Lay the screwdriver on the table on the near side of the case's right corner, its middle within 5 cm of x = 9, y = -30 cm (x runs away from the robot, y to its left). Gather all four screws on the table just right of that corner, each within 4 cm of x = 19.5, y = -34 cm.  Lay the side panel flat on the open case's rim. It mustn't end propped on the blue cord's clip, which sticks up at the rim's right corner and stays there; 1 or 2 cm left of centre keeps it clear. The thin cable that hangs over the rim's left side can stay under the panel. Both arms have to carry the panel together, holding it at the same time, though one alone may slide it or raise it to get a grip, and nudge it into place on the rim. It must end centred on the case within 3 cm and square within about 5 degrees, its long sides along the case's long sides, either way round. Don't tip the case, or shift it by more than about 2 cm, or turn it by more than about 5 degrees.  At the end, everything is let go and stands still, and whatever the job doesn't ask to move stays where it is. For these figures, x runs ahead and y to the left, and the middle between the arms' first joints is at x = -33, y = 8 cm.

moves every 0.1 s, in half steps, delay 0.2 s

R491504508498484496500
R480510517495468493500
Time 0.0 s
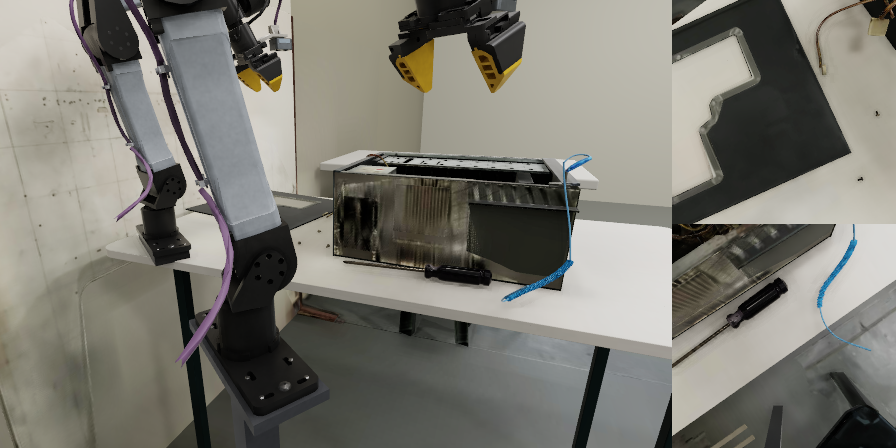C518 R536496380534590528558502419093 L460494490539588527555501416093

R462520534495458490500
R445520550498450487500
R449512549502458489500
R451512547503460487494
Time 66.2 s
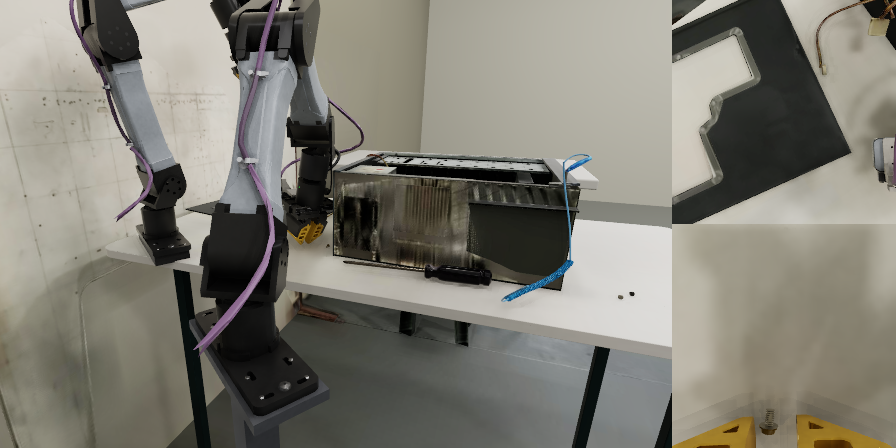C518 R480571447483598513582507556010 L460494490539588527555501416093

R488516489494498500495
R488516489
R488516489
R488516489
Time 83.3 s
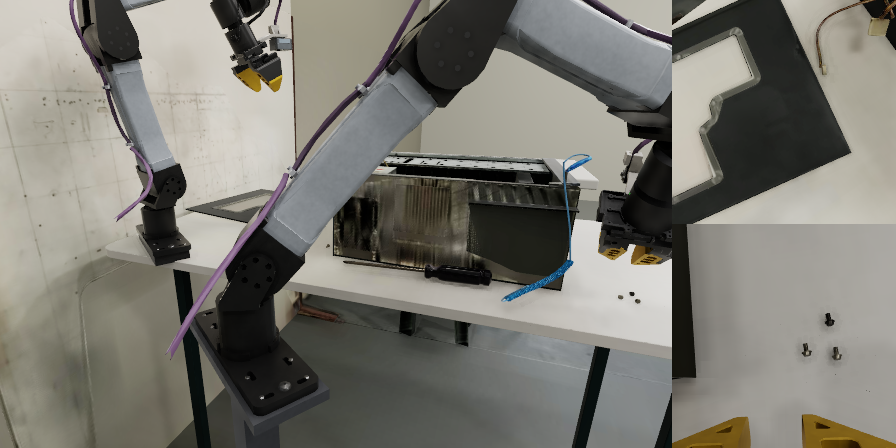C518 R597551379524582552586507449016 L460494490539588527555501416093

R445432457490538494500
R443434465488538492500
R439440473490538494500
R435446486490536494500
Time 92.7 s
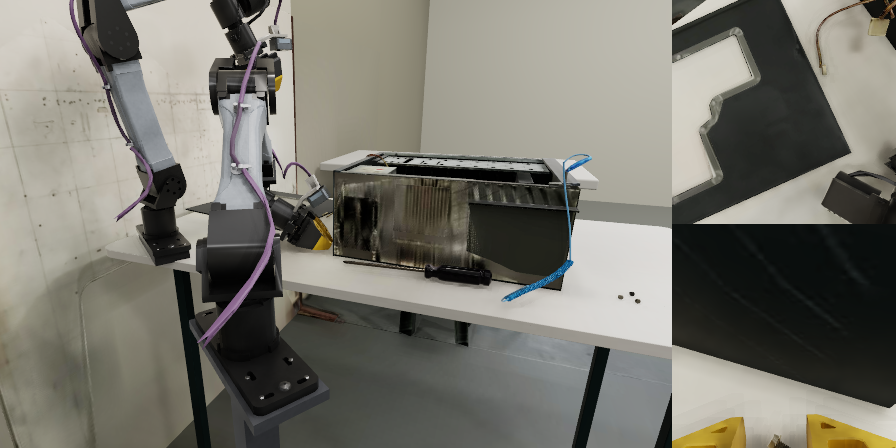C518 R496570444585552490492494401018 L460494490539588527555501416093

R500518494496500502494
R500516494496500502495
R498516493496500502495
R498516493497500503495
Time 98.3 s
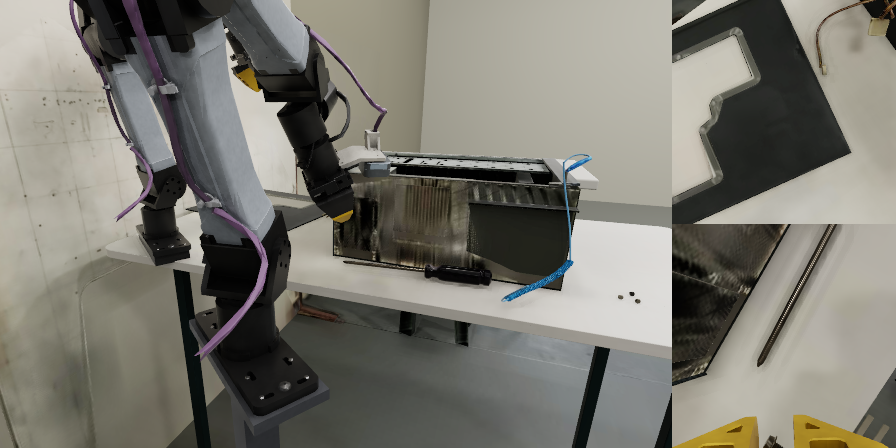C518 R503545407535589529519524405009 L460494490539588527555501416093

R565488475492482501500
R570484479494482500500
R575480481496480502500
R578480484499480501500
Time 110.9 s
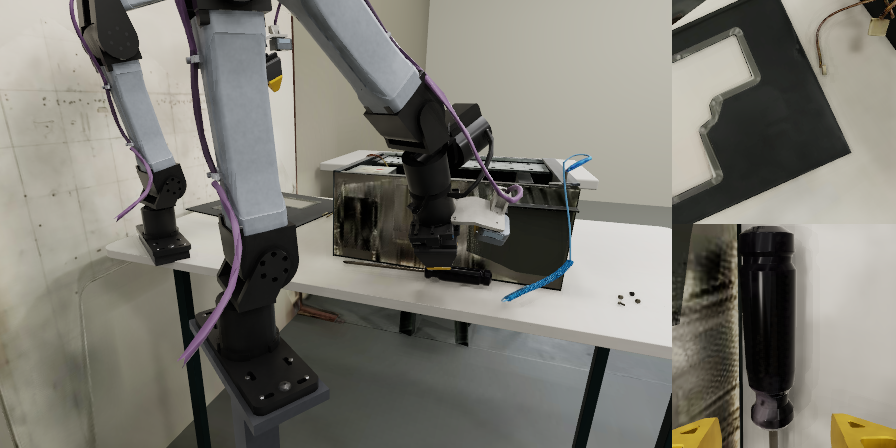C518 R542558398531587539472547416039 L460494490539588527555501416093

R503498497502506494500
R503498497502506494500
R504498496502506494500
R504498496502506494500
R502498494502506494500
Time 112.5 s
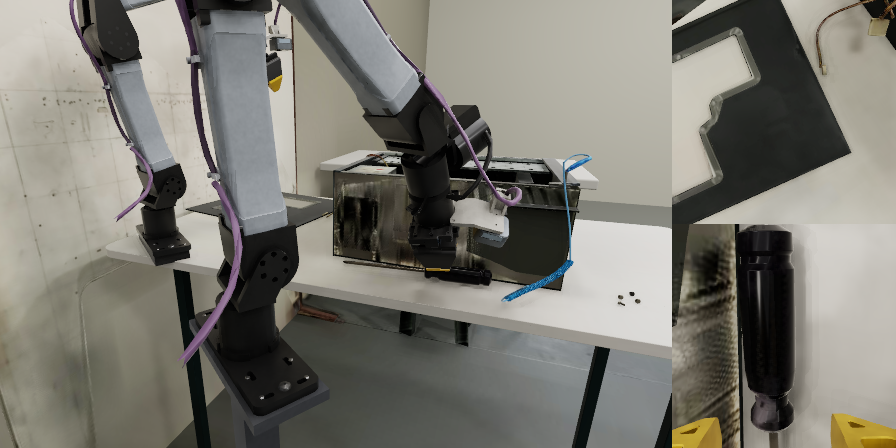C518 R542558398531587539471548417039 L460494490539588527555501416093

R504492498502504494500
R504492498502504494500
R505492497502504494500
R505492497502504494500
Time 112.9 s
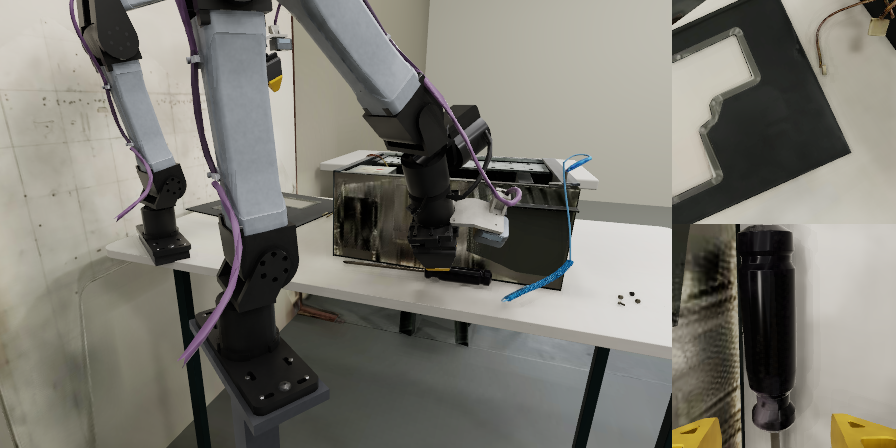C518 R542558398531587539471548417039 L460494490539588527555501416093

R505492497502504494500
R510504504500504497500
R518516510497502503500
R522526517496502504500
R528524522496500504500
R531508525499500499500
R534502525500502497500
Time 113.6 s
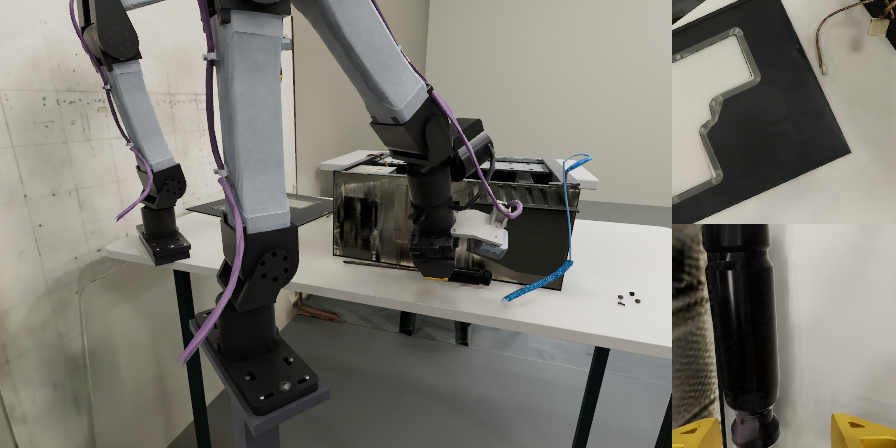C518 R542564398526589537469544416039 L460494490539588527555501416093

R530502521500502497500
R527504518499502499500
R525502514
R522502511499502499500
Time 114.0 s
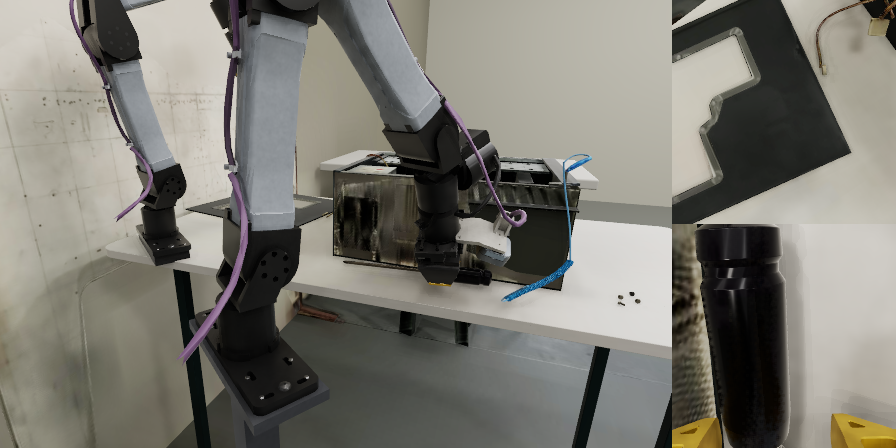C518 R544568401523591536469541415039 L460494490539588527555501416093

R519508509497502500500
R519516509496502502500
R519514509
R517514507
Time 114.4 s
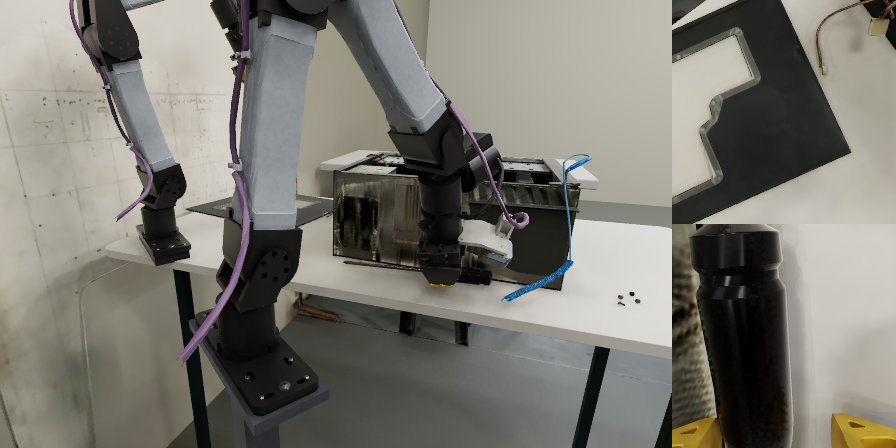C518 R545569402521591534467540414039 L460494490539588527555501416093

R513510506500502497461
R515510508500502497461
R510508501499502499474
R505508497497502500474
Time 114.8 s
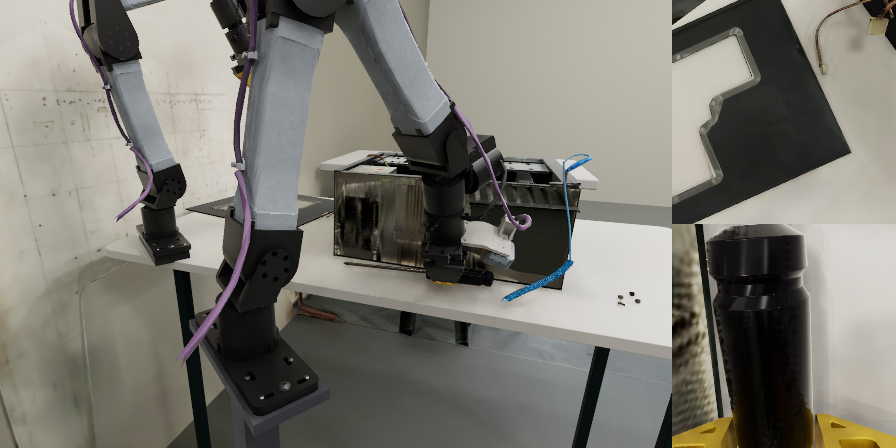C518 R546569403521591535468540414026 L460494490539588527555501416093

R505508497497502500474
R502490494497502497490
R501470493500502494490
R493442483
R487416475
R490422478500502494490
R496444486
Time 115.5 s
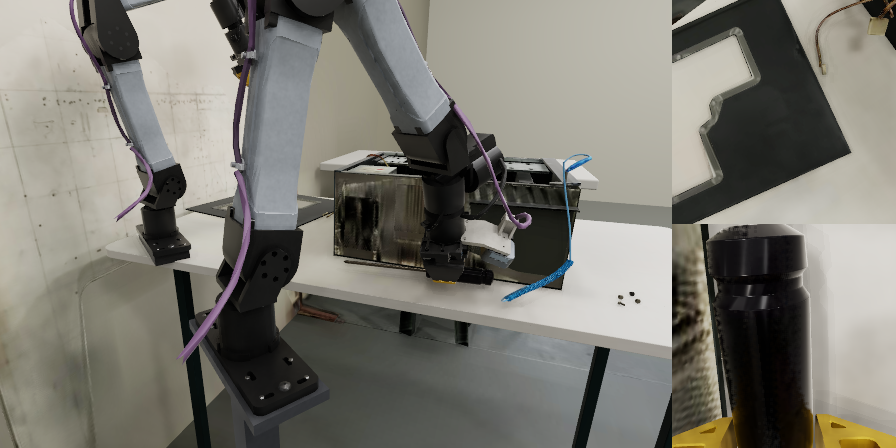C518 R546567403521591535468540414026 L460494490539588527555501416093

R501470490
R505478494
R510474495
R513474498501500493490
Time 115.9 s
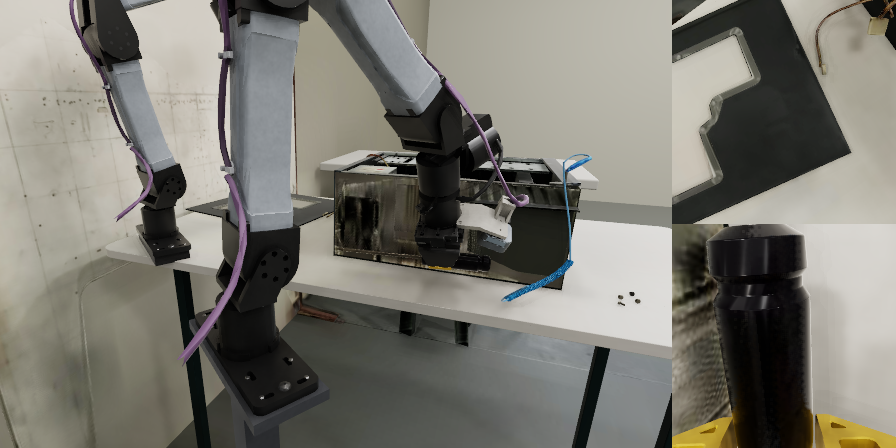C518 R543562401521591535468540414026 L460494490539588527555501416093

R513474498501500493490
R513474498501500493490
R513474498501500493490
R514472499501500493490
R514472499501500493490
R514474499501500493490
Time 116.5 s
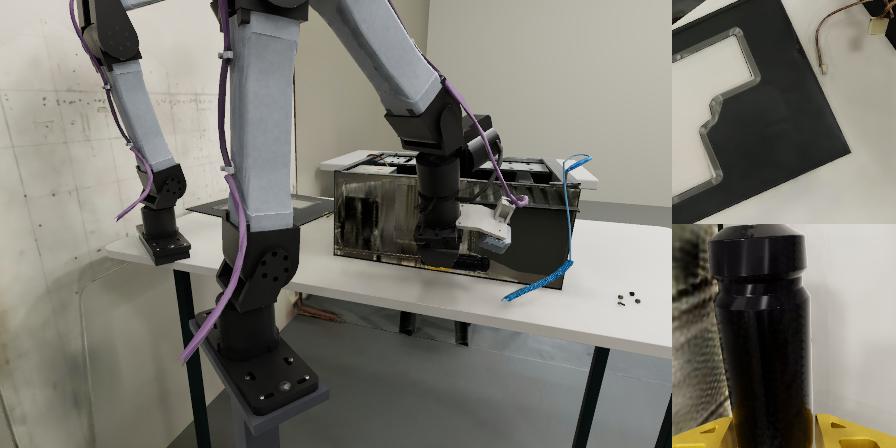C518 R543562401521592535467540414026 L460494490539588527555501416093

R513474498501500493490
R513476498501502493490
R513476498501502493490
R514476499502502491490
R514476499502502491490
R514476499502502491490
R514476499501502493490
R514476499501500493490
R514476499501500493490
R513478498501502493490
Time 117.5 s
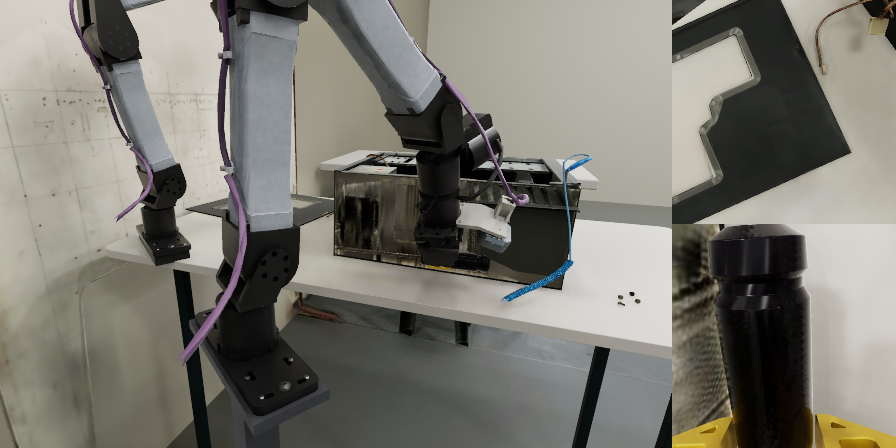C518 R543561401521591535467540414026 L460494490539588527555501416093

R511480496501502493490
R510480498501502493490
R511482496500502494490
R508484497
R508484497
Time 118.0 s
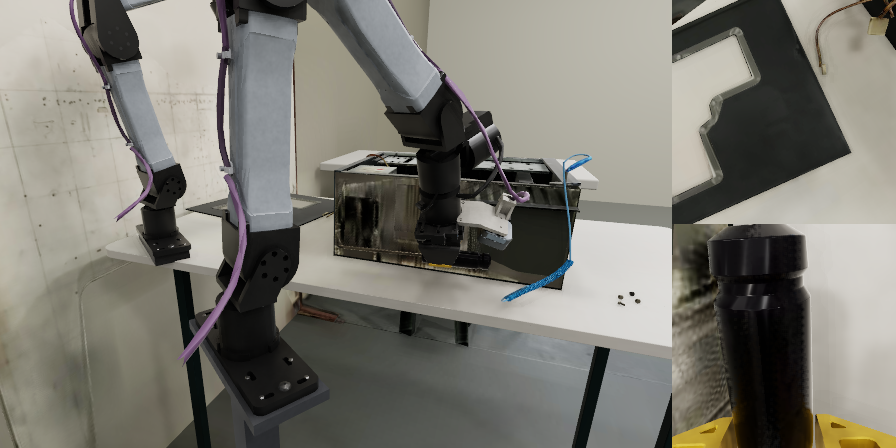C518 R543561401521591535468540414026 L460494490539588527555501416093

R510484495
R510464474504500493490 L493528496493496507500
R510444453506498490490 L487558491487490512500
R508432440511496488490 L481576488483488517500
R513444434507494493490 L477580490483484517491
R514468433503492500490 L477570493487482515491
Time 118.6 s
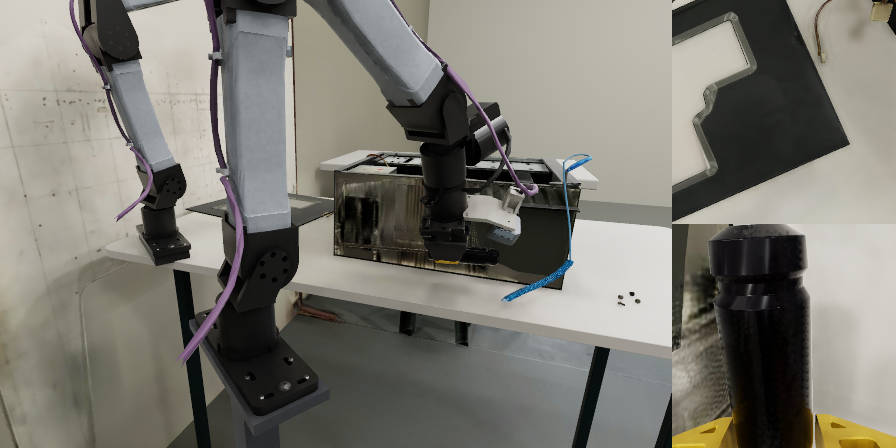C518 R546556397526590536468543416026 L459499488535591522556499417093

R518482431498494506490 L478570494490482515495
R534476437499494504490 L477570493490482515492
R549474445500494503490 L476572494488482516492
R553480448500496503490 L477572493488482516495
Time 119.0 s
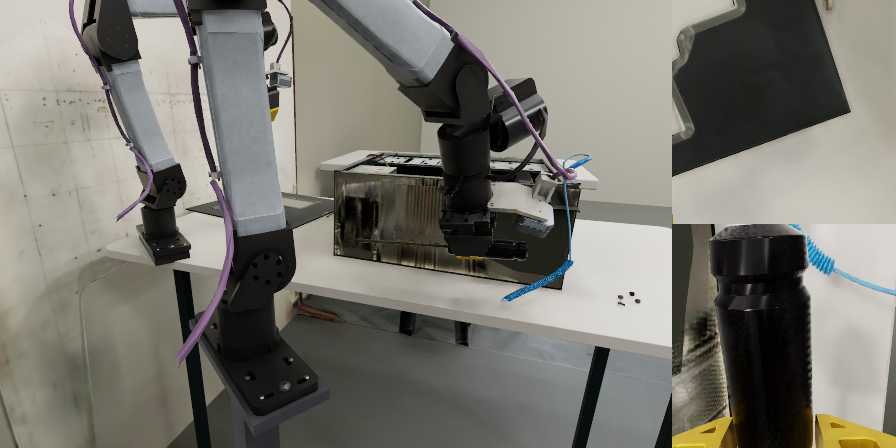C518 R550550384529589536467545417026 L456512486524596513561496421083

R554492451500496506490 L477574493488482516491
R555496455502496507490 L477578493487482518492
R561496458502496507490 L476580494486482519495
R564502461502496507490 L476582494484482521491
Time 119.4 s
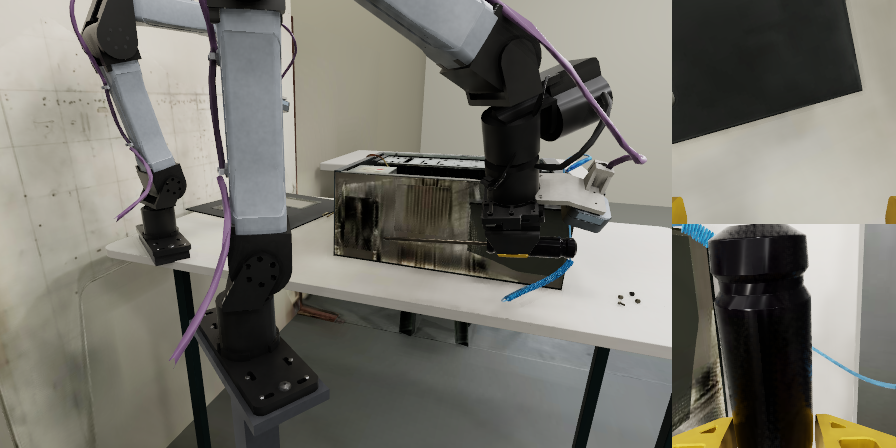C518 R562546374530589535465544417026 L452525483514599505568494427070

R567506463503496508490 L476586494484482524492
R566512465503496508490 L474586493484482524500
R566518465506498508490 L473586492484482524492
R564522466506500508490 L470586492484482524492
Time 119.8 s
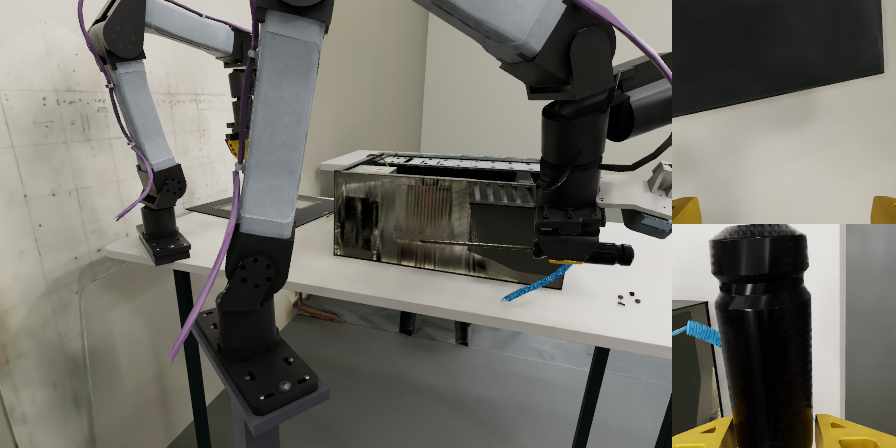C518 R573545367529589534463543418026 L450536481506600498572494431062

R565522469506500508490 L468586491483482522495
R569526470507502507490 L470580492486482522491
R569528470509502505490 L473572492487484521491
R566530470510504504490 L475566492488486519495
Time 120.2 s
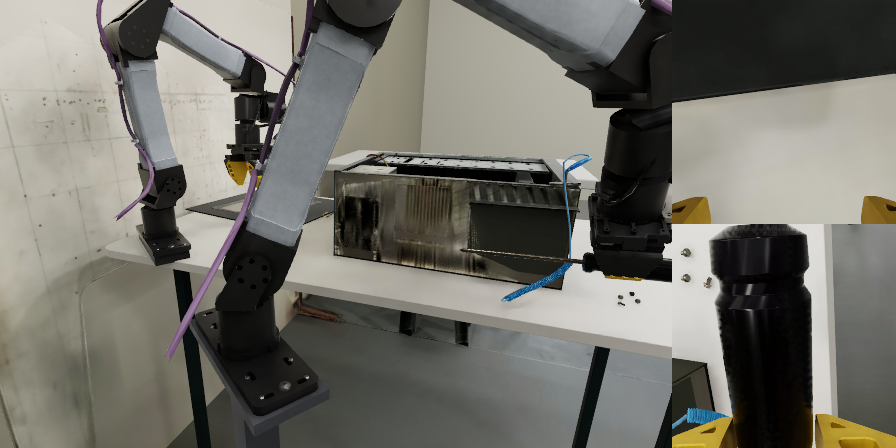C518 R586548361529590534461543419026 L447549479497599489578495437053

R566534470509504502490 L477554493490488518500
R566538470508506499490 L478546491491490516500
R568540472507506498490 L480536493492490515500
R568544472505504497490 L478534491490492515500
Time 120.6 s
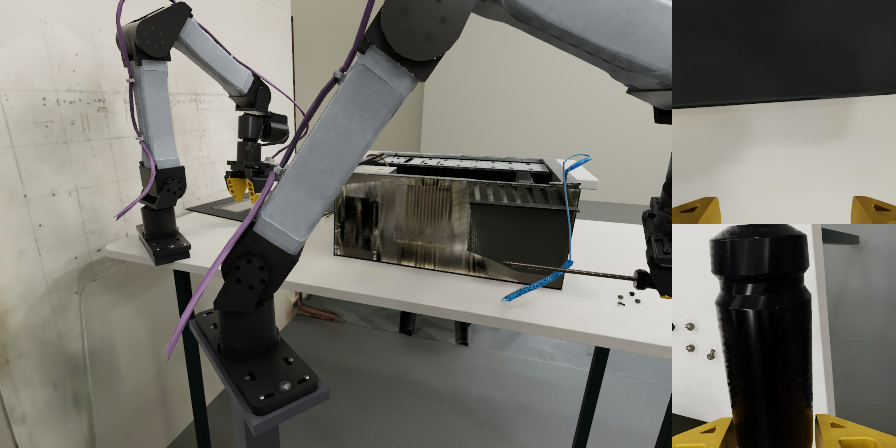C518 R600552355532589534458545421026 L446559479492598483581497442046

R572548470502504494490 L477532490490492515500
R555540477502504494490 L477526487491494513500
R543538493500500494490 L478518486492496512500
R542534507498496493490 L478512486492496512500
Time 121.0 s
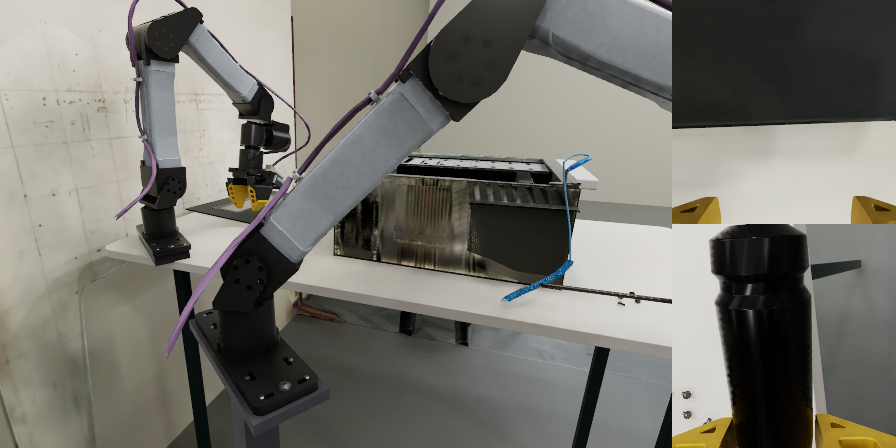C518 R610558350535588533457546422026 L446563479490598481583497444046

R547530528498496493490 L478510486492496512500
R545530543498498493490 L478510486492496512500
R536534559 L478508486492496512500
R531534570 L478508486492498512500
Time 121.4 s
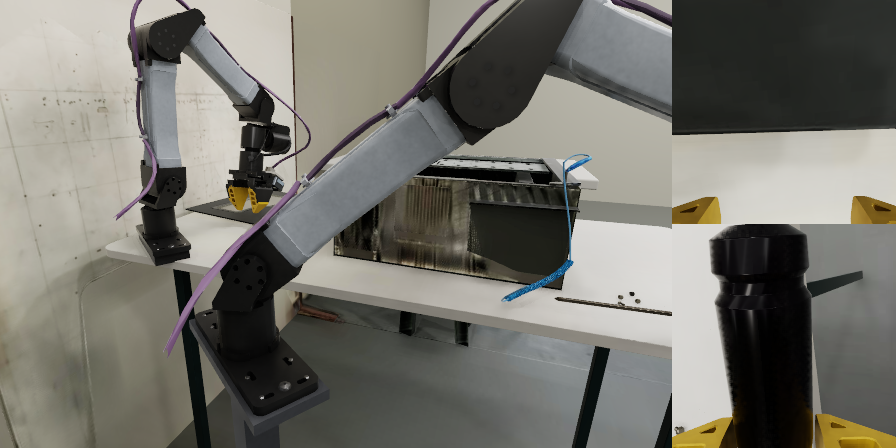C518 R615561351536587533459547422026 L446563479491598481583497445046

R514530566 L476508484492498512500
R498528557 L476508484492498512500
R477526544 L478508486492498512500
R458514535500506500490 L478508486492498512500
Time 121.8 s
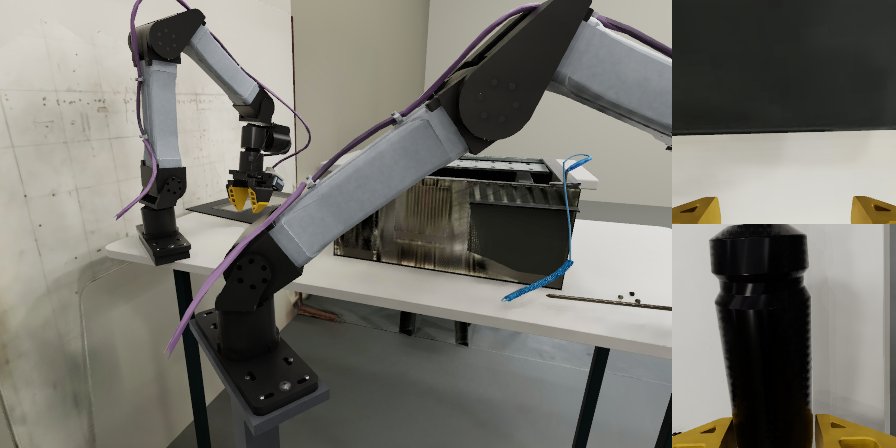C518 R616565362535587534462547420026 L446563479491598481583497445046

R461480532499506492490 L478508486492498512500
R458480535498504493490 L478508486492498512500
R476480527499504492490 L478506486492498512500
R483482522499504492490 L478506486494498510500
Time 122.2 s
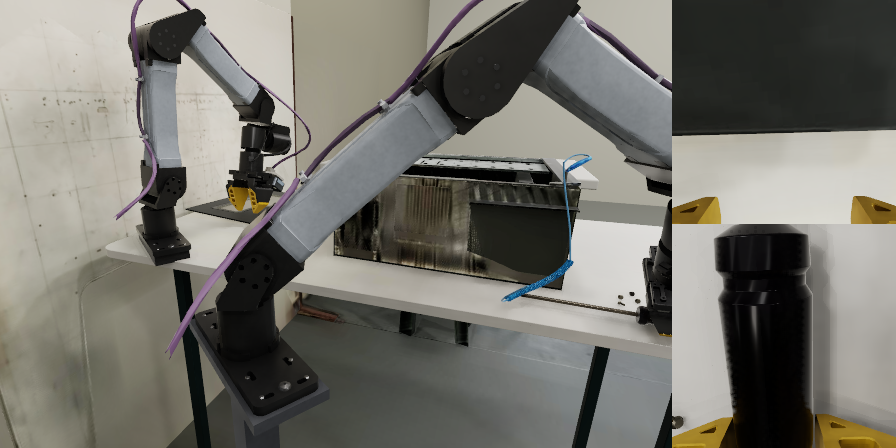C518 R608569367533588534459545421026 L446563479490598481583497445046

R487480518501504490490 L479502487495498509500
R484480515499504492490 L481500488495498509500
R484484518499504492490 L482500490496498507500
R488486516499504492490 L485500490496500507500
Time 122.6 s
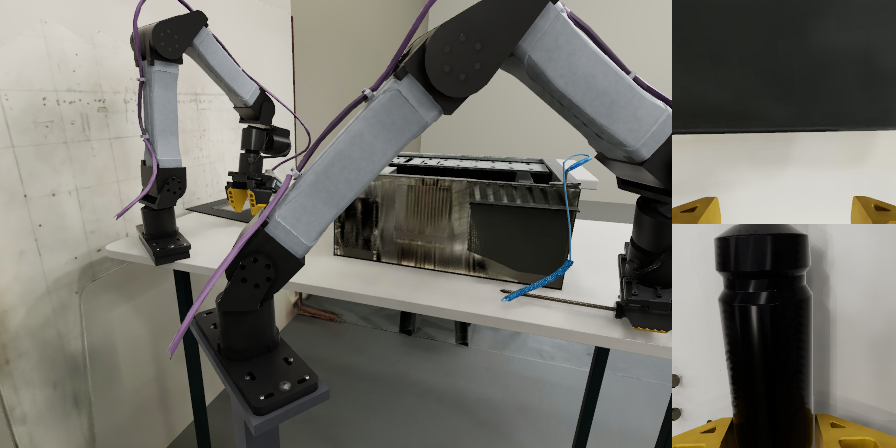C518 R603569370533588534459545421026 L445564479489597480584498445046

R491488513499504492490 L485500490496500507500
R494488510500502494490 L485500490496500507500
R495494509 L485498490496500507500
R493500507 L485498490496500507500
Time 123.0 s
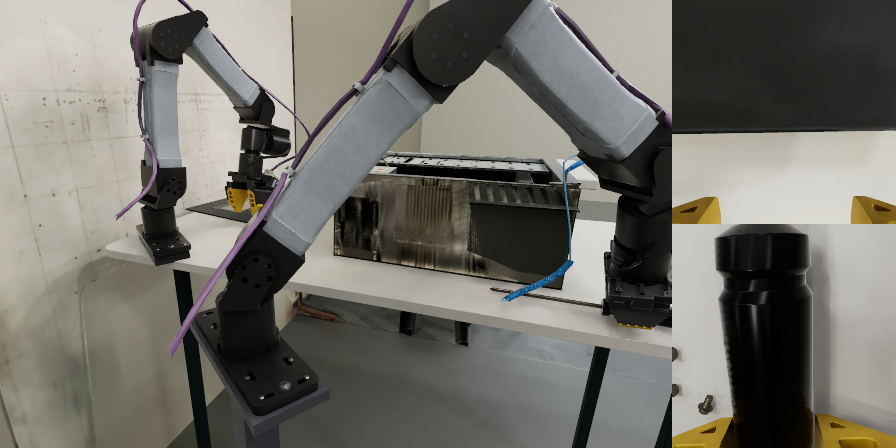C518 R601569372534588533459546421026 L445564479489597480584498445046

R493502507 L485498490496500507500
R493502507 L485498490495500506500
R493502507 L487500488495500506500
R493502507 L487498488495500506500
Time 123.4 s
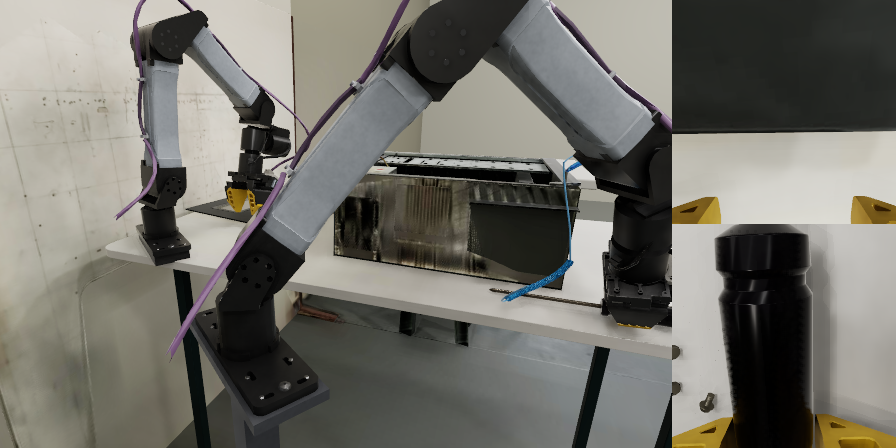C518 R601569372536587533460547421026 L445564479488597480584499446046

R493502507 L487498488495500506500
R493502507 L487498488495500506500
R493502505 L487498488495500506500
R496502502 L487498488495500506500
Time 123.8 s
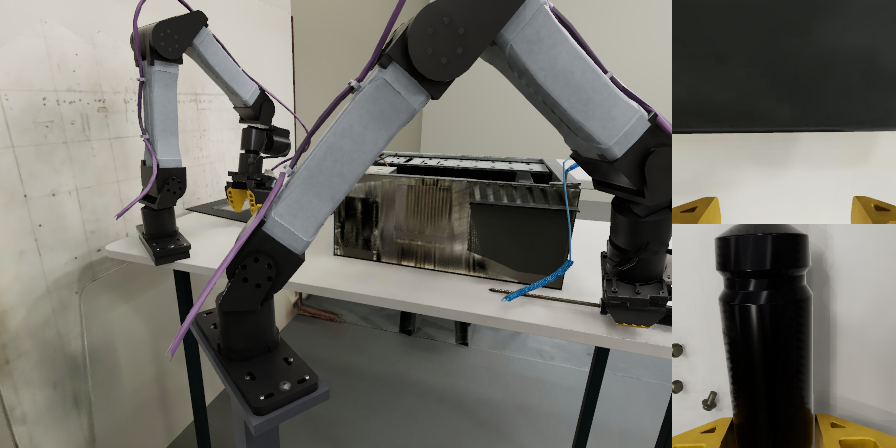C518 R600569373537587533460547421026 L445564479488597480584499446046

R496502499 L488498489495500506500
R497502497 L490500491
R497502497 L493500496
R497502497 L494500498
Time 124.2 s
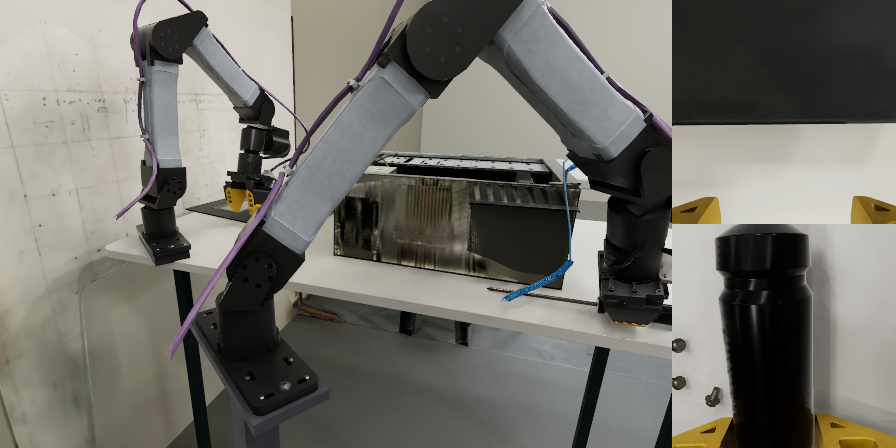C518 R600569373537587533460547421026 L444564478487597479584499446046

R497502497 L494500498
R497502497 L497500497
R497502497 L497500497
R497502497 L497500497
R497502497 L497500497
R497502497 L497500497
R496502499
R497502497
hold
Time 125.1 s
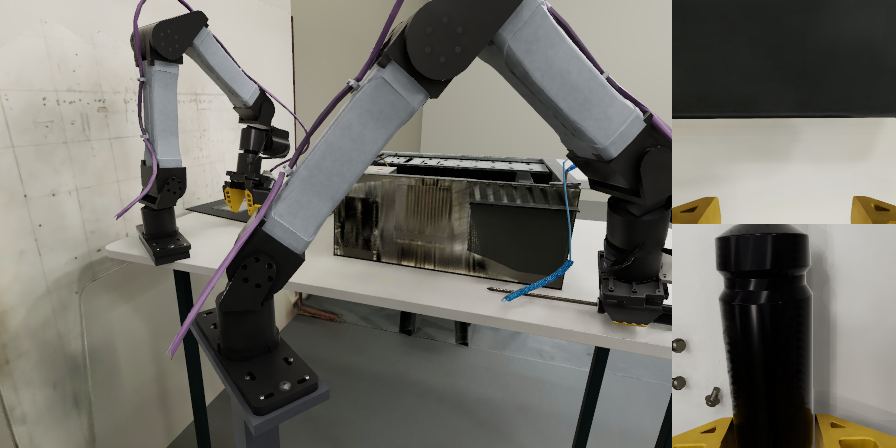C518 R600569373537587533460547421026 L444564478486597478584500446046

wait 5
R499502499500502500518 L500520500
R499502499500502500518 L500538500
R496484496500502497516 L500548503
R488472489500502497500 L511546512507500495500
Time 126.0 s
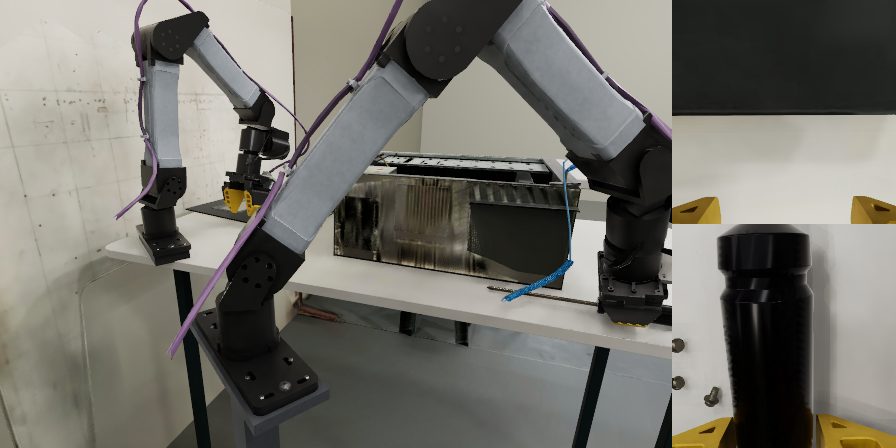C518 R600568373538586533460548422042 L442566476484596475584500446046

R485448487501502493500 L517534520511500491500
R489424485502502489500 L518526522511500491500
R493406486503504481500 L526520531511500491500
R496402486503502479500 L532518542509500492500
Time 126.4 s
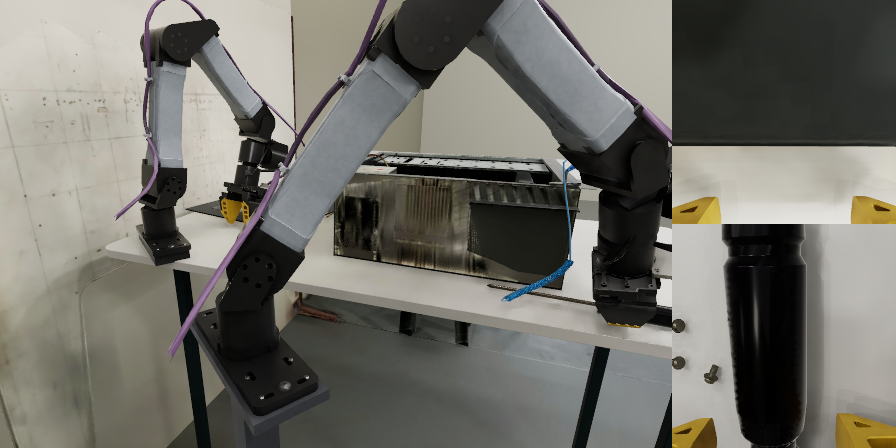C518 R597565373538587532460547421043 L441571475483595474584501446046

R474416485508500485500 L537516549508500494500
R458428484509498492500 L543518557511498491500
R445440484513496498500 L546518562513498488500
R433450494514492499500 L554518569519496485500
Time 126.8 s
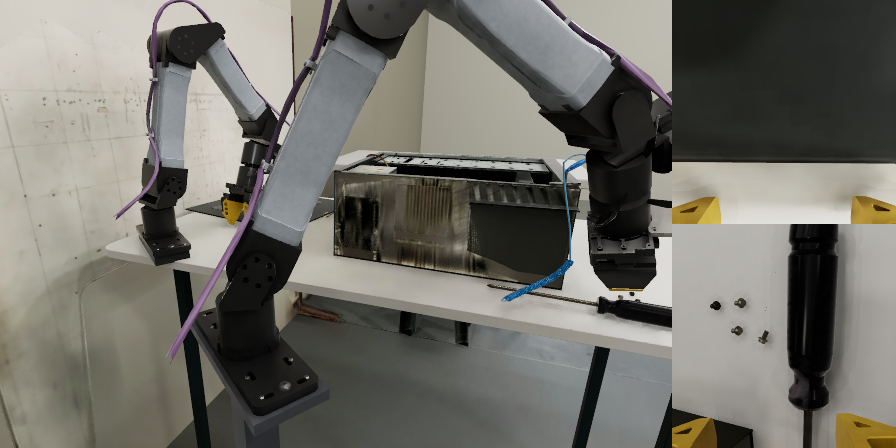C518 R593552371545583532463550422043 L441571476479593470584501446046

R424458508514490499500 L561518576522494482500
R417464515513488501500 L569520579524492481500
R419468525513488501500 L570520581526490480500
R421470535514486499500 L572520579524490481500
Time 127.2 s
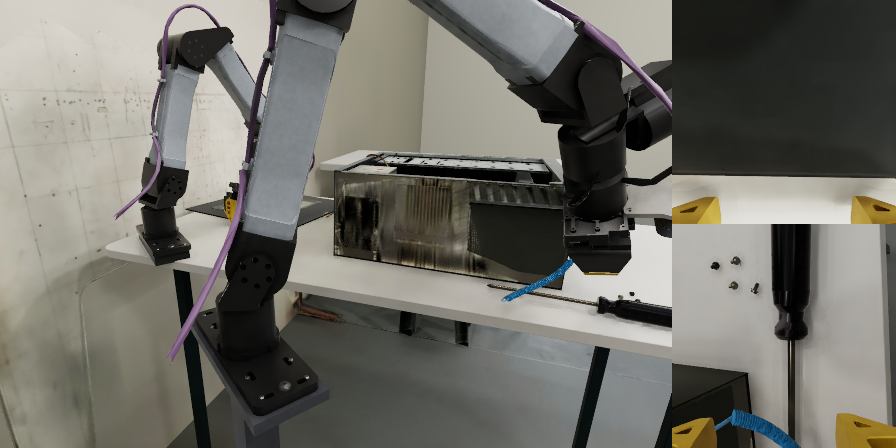C518 R582546369545583535463552423043 L443571477477592467584502447046

R422476540514486499500 L572520579526488480500
R422480549514486499505 L572520579526488480500
R423484557517486499506 L573520580526486480500
R426484557517488499500 L573520580526486480500
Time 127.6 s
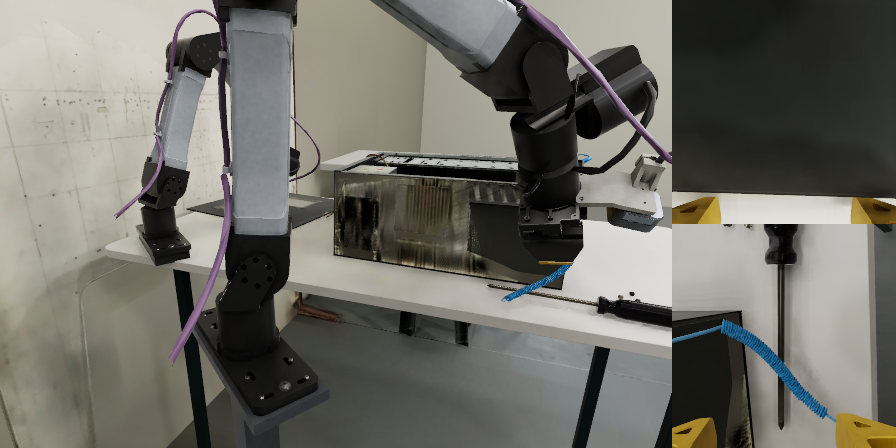C518 R567543372543582539466554423045 L446571481477591466586503449046

R428486557517488499500 L573522580526486480500
R433486558518490497500 L572522579524486479500
R433486558518490497500 L572522579523486480500
R436488558520490496500 L572522579523484480500
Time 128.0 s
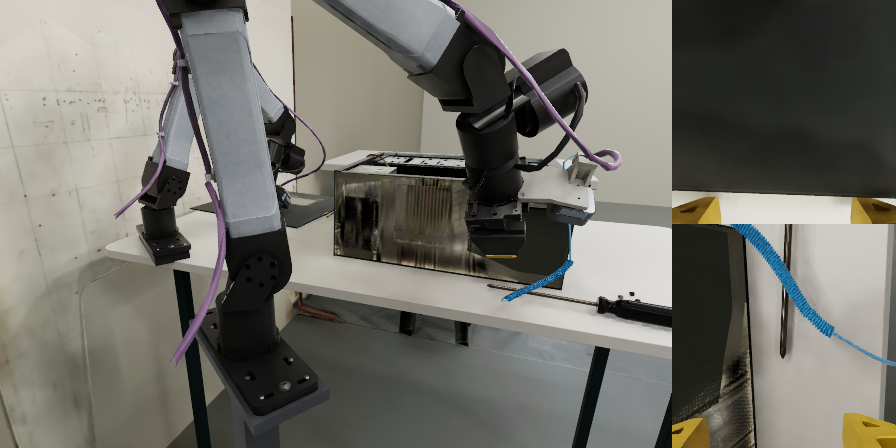C518 R553543379539581544469556423048 L450571485478592466588504452046

R438486558521490494500 L572522579523484480500
R441486558521492494500 L569522579523484480500
R440486559521492494506 L567522578523484480500
R440484559521492494506 L566522577522484482500
